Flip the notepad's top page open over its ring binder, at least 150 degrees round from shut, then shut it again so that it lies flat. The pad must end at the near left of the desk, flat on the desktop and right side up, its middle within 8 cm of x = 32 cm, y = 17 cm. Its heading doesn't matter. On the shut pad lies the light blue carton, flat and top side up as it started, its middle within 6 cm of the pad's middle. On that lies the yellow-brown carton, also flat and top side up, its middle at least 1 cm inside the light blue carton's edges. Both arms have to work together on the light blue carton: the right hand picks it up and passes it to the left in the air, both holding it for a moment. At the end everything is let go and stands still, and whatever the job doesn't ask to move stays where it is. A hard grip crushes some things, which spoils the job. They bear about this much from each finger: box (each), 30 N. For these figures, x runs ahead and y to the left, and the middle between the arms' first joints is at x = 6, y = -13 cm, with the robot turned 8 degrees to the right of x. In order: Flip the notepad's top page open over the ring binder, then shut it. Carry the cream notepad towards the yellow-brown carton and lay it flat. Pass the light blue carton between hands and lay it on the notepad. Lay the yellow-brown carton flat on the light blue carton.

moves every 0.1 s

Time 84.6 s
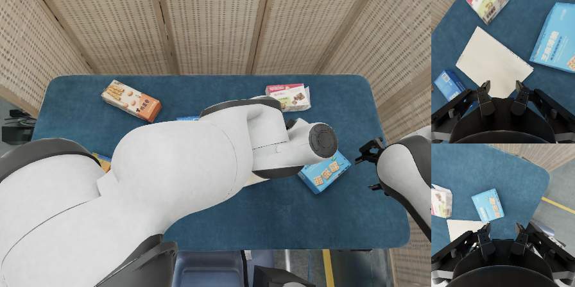C569 R598656288495600500537502407062e567549182 L542688309491598520582519446062e464561248

R478529528504476504500 L465498510495473487500
R478529528504476504500 L466498510495473487500
R479529529504477504500 L466499510495473487500
R480528530504477504500 L466501511496473487500
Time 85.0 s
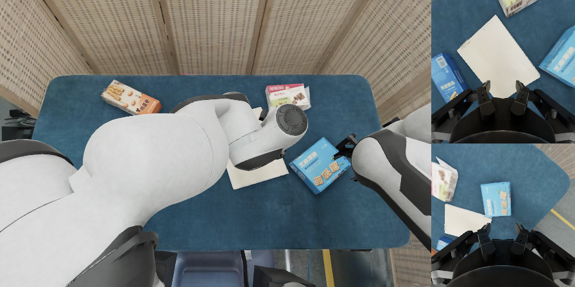C569 R590664295492600500558505419062e568548191 L533689314498599513594506467062e459559248

R481527532504477504500 L466503511496473487500
R482527533504477503500 L466508511496473487500
R483527534504477503500 L467511511496473488500
R483527534504477503500 L467516512496472488500
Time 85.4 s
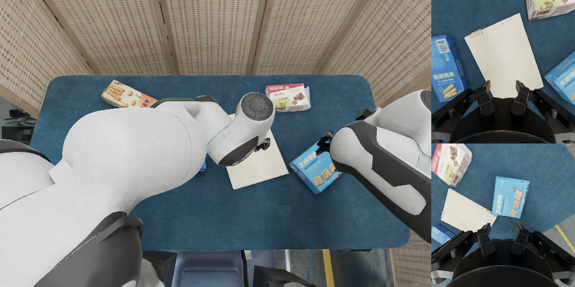C569 R582671302488599500575509434062e568548202 L524692318506600508599494491062e456558249

R483528534504477503500 L467520513496472488500
R483527534504477503500 L469527513496473488500
R484527534504477502500 L470533514496473488500
R485525532505479502500 L477542511497479491500
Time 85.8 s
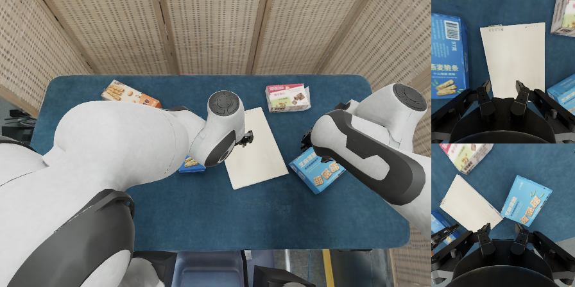C569 R575678309486599499587512453062e565550213 L515699321515599505597484516062e453560253

R486522531505480502500 L484548509498484493500
R489519527504483502500 L491546507499489495500
R488518529504482502500 L497533505499491496500
R485518531504481502500 L499519505500493497500
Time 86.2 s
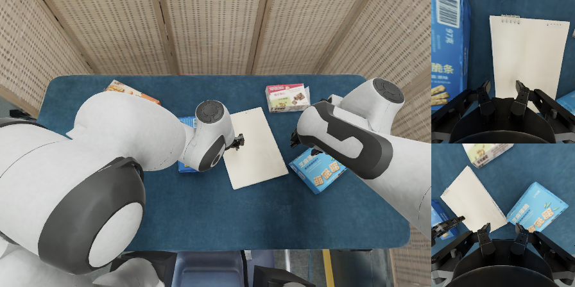C569 R570683315484599498594515470062e562552222 L511711321518598504595481524062e453565261

R482521533505479502500 L501507507501494498500
R481523534504478503500 L501500509502495498500
R481527535504477503500 L500499509502495498500
R482529535504477503500 L499500507502496498500
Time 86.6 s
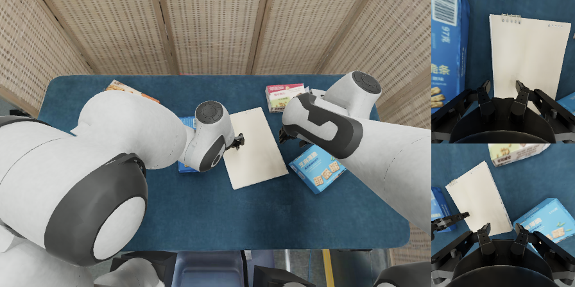C569 R562688322482598496598517493062e559556231 L512711322520598505594480526062e453566262

R482532535504477503500 L498501505501497499500
R482534535504477503500 L498502502
R485535534504479503500 L499502501
R488535532504482503500 L501502499
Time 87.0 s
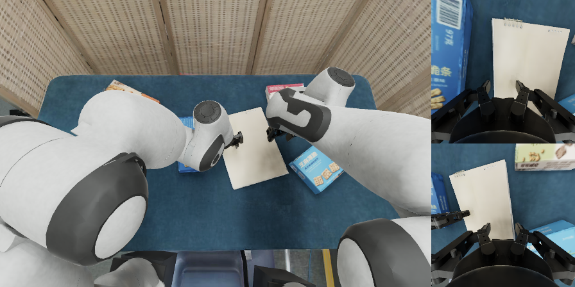C569 R555697329482598493597519515062e556562241 L511711324520598506594479528062e453566262

R493530528504487503500
R498527523504491503500
R502524518504495503500
R504521515504497502500
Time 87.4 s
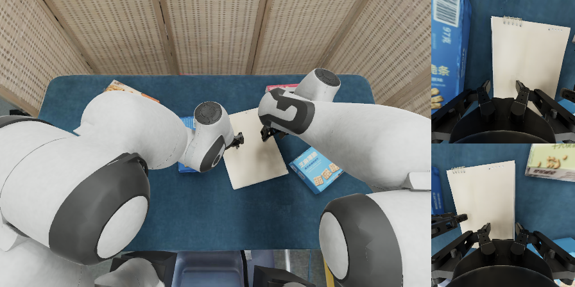C569 R552705333482598491595520525062e555567248 L512712323520598506594479528062e454566262

R505518513504498502500
R504515512504498502500
R503513512504498502500
R503512512504499502500
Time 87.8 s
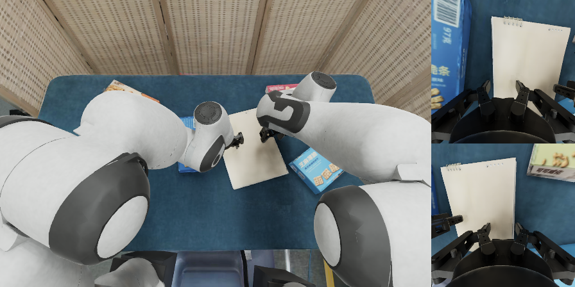C569 R552709333482598491594520527062e555569251 L512712323520598506594479528062e454566262

R503512511504499502500
R504511511504499502500
R505509510504499502500
R505506510504500502500
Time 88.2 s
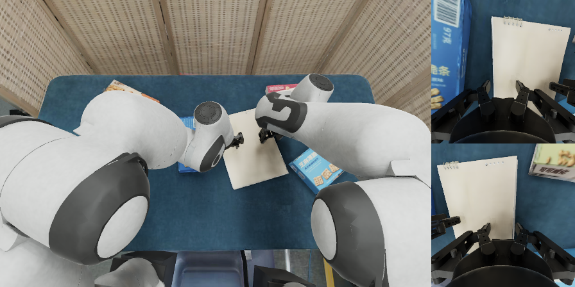C569 R551711334482598491594520528062e555571252 L512712323520598506594479528062e454566262

R505504510504500502500
R505502510504500502500
R504502510503500502500
R504502509503500502500
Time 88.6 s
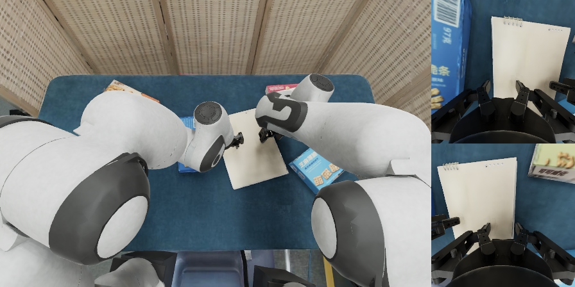C569 R552711335481598492594520528062e555571253 L512712323520598506594479528062e454566262

R504502508503500502500
R503502505
R502502502
hold
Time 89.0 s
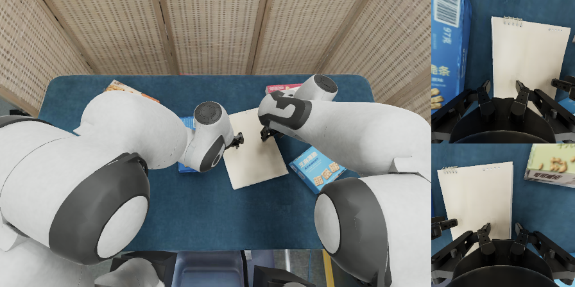C569 R553712336480598494594521528062e556572254 L512712323520598506594479528062e454566262

hold
hold
hold
hold
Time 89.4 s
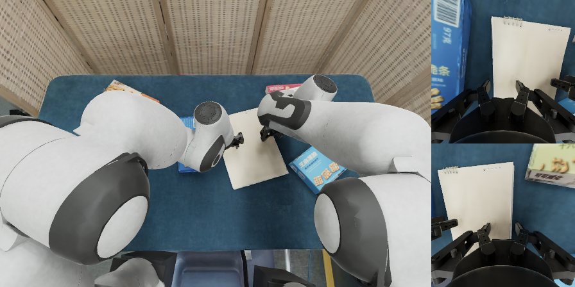C569 R552712336480598494593521528062e556572254 L512712323520598506594479528062e454566262

hold
R498501498500501500500 L499502500
R496503496 L498504500
R495505495500502499500 L498505499500502500500
R496507494 L498507499
R497507494 L498509499
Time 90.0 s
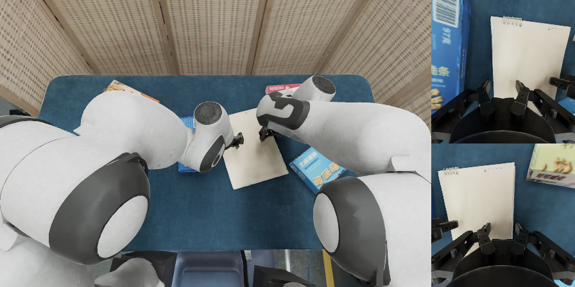C569 R552713337479598495594521528062e556572254 L512712323520598506594479527062e454567263

R497507494 L499510500
R497506494 L499510500
R497506494 L500510501
R497506494 L501509502
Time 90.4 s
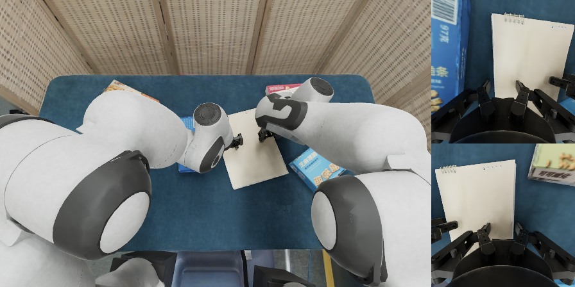C569 R551715336479598495594521528062e556573255 L511713323520598505594479527062e454567263

R498504494 L501508502
R498504495 L502507502
R498504495 L502507502
R498504495 L502507502
R498504495 L502507502
R498504495 L502507502
R498504495 L502507502
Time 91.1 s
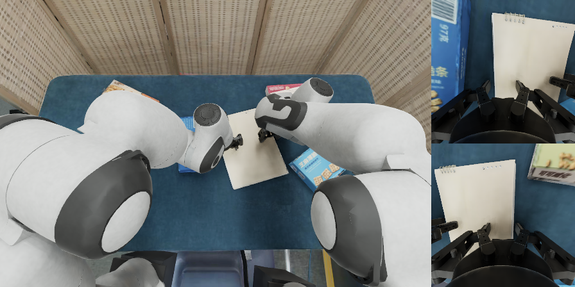C569 R551715336480598495594521528062e556573255 L511714323520598505594479527062e454568264

R498503494 L502506502
R498503494 L502505502
R497502494 L503503502
R498502495 L502501502
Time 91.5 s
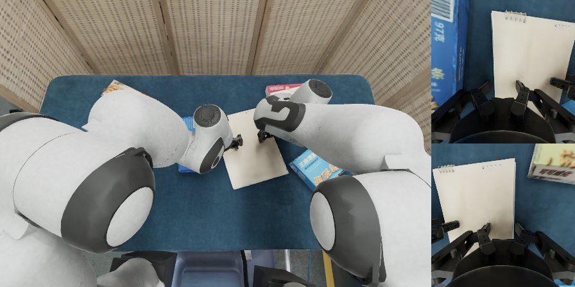C569 R551716336480598496594520527062e555573255 L511715323520598505594479527062e454569265

R499501496
R500500497
hold
R502498500
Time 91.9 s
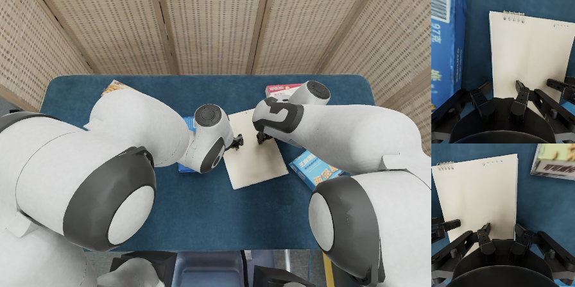C569 R550716335481598495594520527062e555573255 L512715323520598506594479526062e454569265

R502498501 L499499499
R502498501 L499499499
R502498501 L499499499
R502498501 L499499499
R502498501 L499499499
R502498501 L499499499
R501498501 L499499499
R501498501 L499499499
R501498502 L499499499
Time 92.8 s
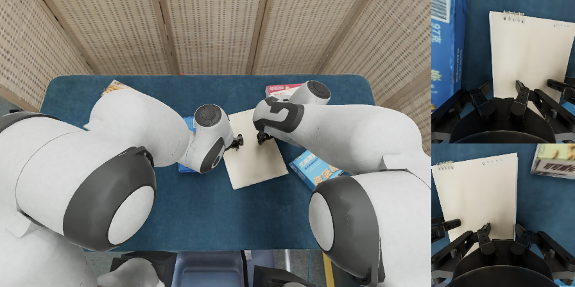C569 R550716334480598494594520527062e555573255 L512715323520598506594479526062e455569265

R498499501 L502499500
R495500500 L505499501
R492500499 L508499502
R488500498 L511499502
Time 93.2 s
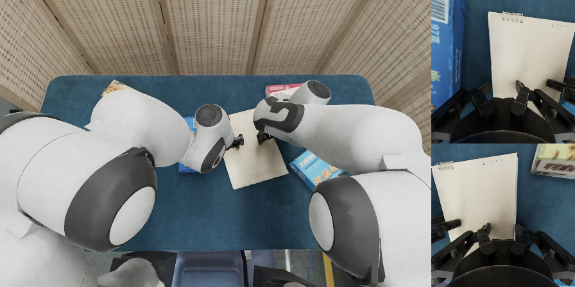C569 R550716334480598494594521527062e555573255 L513715324520598506594479526062e455569265

R488500498 L510499502
R487500498 L509501501
R488501498 L507501500
R489501498 L506502500
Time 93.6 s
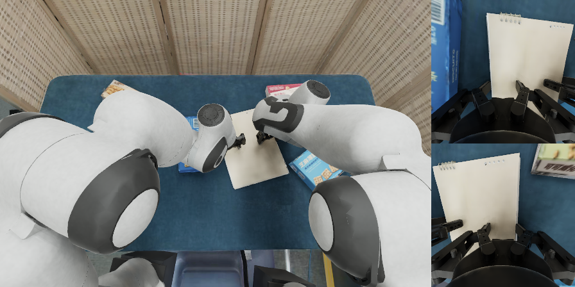C569 R550716334480598494594521526062e555573255 L514715324520598507594479526062e456569265

R489500498 L506501500
R489498498 L506499500
R489496498 L506497500
R489493498 L506494500
R489491498 L506491500
R490488497 L506488500
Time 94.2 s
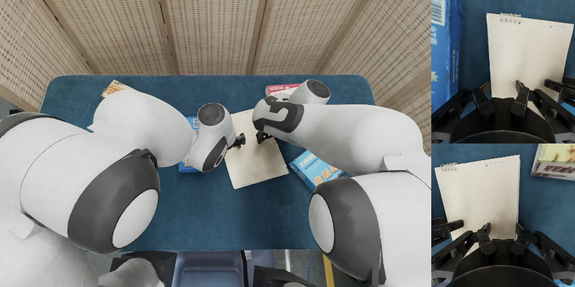C569 R549715335480598495594521526062e555572254 L514715324520598506594479526062e456569264

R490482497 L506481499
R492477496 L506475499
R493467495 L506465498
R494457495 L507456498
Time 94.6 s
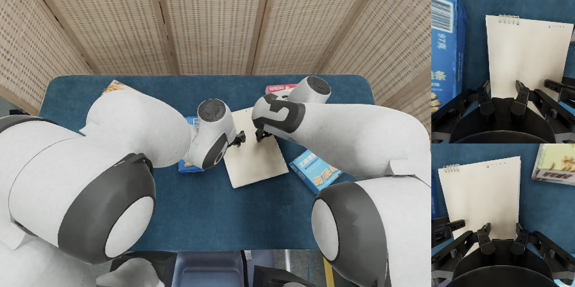C569 R548711335480598495594521526062e555570252 L513710325519598506595480526062e455566262

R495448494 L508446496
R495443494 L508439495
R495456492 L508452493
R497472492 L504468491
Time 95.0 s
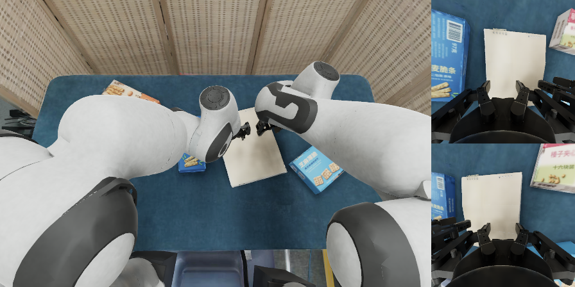C569 R546697336479598495594522526062e556565245 L516696327520598507594479526062e453561254

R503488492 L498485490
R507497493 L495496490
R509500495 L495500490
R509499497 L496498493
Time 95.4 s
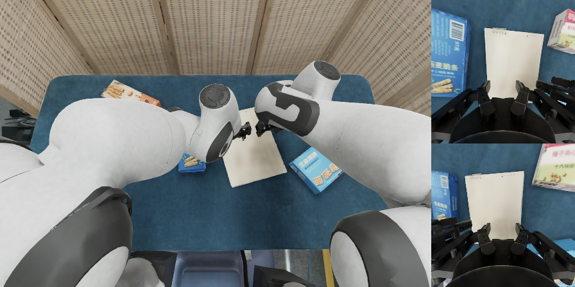C569 R546696334479598494594522527062e556563243 L515695325520598506594479527062e452559252

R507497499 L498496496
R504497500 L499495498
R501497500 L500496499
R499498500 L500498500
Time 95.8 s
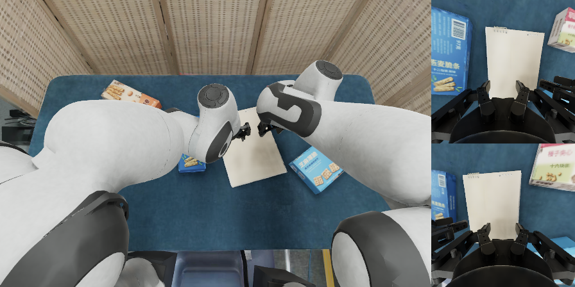C569 R547695334480598494594521527062e556563243 L515694324520598505594479527062e452558251

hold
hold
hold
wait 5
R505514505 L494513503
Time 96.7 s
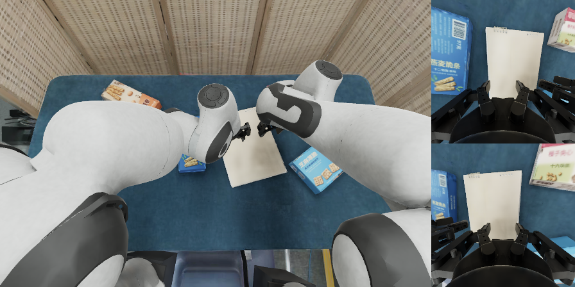C569 R547695334480598494594521527062e556563243 L515694324520598505594479527062e452558251

R509528510 L487525505
R509529510 L487525505
R510536510 L490532505
R509535511 L494533505
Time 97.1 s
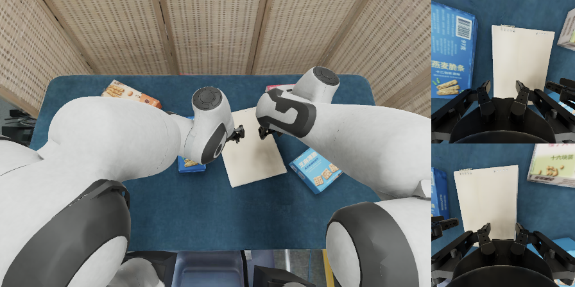C569 R550702333482598494595519525062e556565246 L510700324519598504594481527062e451560254

R507530513 L498530504
R503528513501499503500 L500528504
R500524514501499504500 L502525505
R498521513501499504500 L503521505503501500500
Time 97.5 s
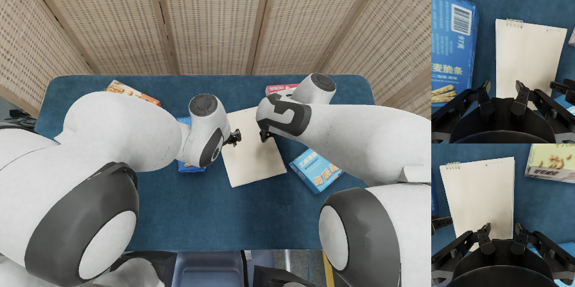C569 R552709334483598494595518525062e556569250 L509707323520598503594480528062e452563259

R497519513501499504500 L505518505503501500500
R497517512501499504500 L506516506503501500500
R497513512501499504500 L506512507503501500500
R497511512502499504500 L506510508503501499500
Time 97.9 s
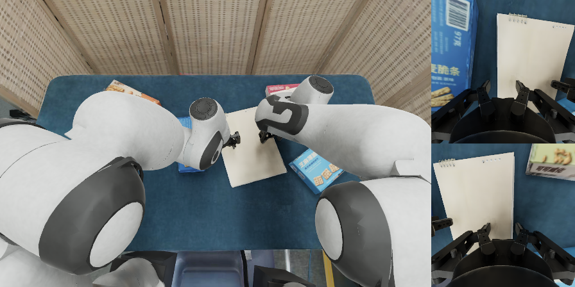C569 R552712334483598493595518525062e556571252 L509710323520598503594480528062e453565261

R497510511502499503500 L506509509503501499500
R497510511502499503500 L507509509503501499500
R496510510501499503500 L507509509503501500500
R496510510501499504500 L507510509503501500500
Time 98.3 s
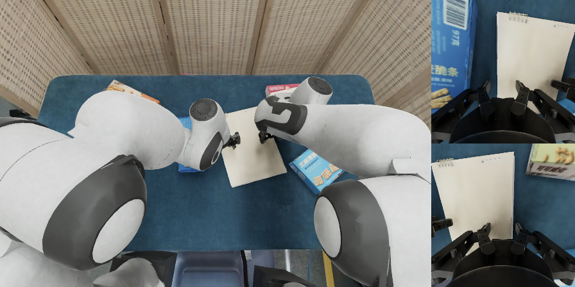C569 R552713334483598493595518525062e556571253 L509711323520598503594480528062e453566261

R496510510501499504500 L507510509503501500500
R496510510502499504500 L507510508503501499500
R497511510502499503500 L507510508503501499500
R497509510502499503500 L507509508503501499500
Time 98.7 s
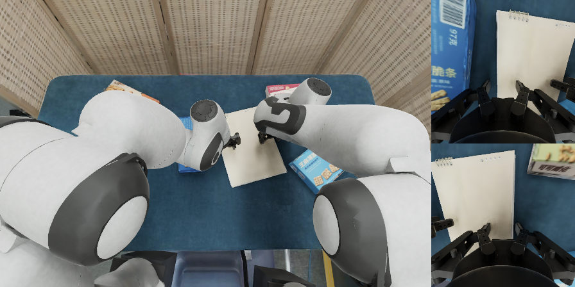C569 R552714334483598494595518525062e556572254 L509712323520598503594480528062e453566262

R497508510501499503500 L507508509503501500500
R497507510501499503500 L506506509503501500500
R497506510501499503500 L506505509503501500500
R497506510501499503500 L506505508503501500500
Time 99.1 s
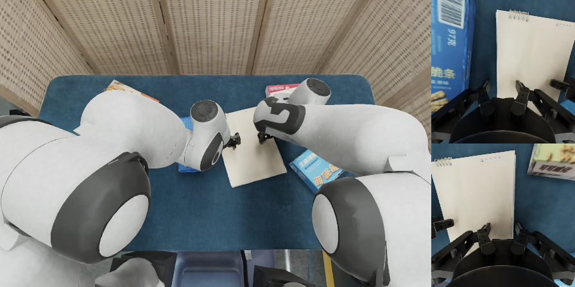C569 R551715335482598494595519526062e556572254 L509713323520598503594480527062e454567263

R498506508501500503500 L506505508503501500500
R499505506 L506505506
R499504504 L505504504
R499504502 L503503502
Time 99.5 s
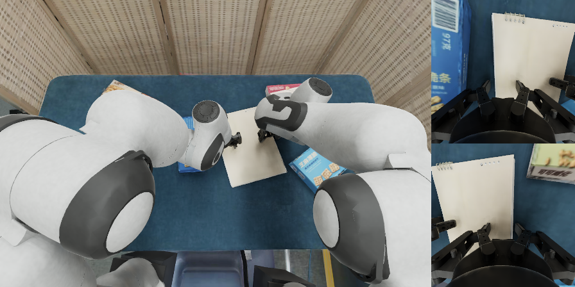C569 R551716337480598495594521526062e557574255 L510714325519598505595480525062e455568263

R498502501 L502502501
R498501500 L502502501
L502502501
L501502501
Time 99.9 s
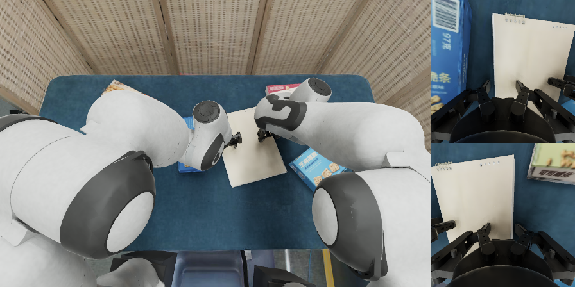C569 R551716337480598495594521526062e557574256 L510714325519598505594480526062e455568263

L501502501
L501502501
L501502501
L501502501
L501502501
L501502501
R496499498 L504503501
R493499497 L507503502
R490499496 L509503503
R489499495 L511503503
R490499495 L511503502
